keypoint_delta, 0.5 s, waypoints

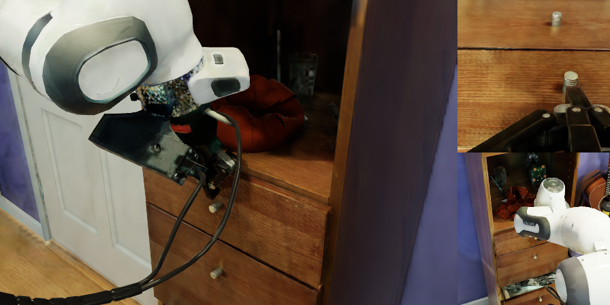R -24 341 565, 22 94 27, -77 -1 63, 0. Camera 306, 0 45 90, 100 0 0

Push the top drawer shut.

R498499504502498505509499499
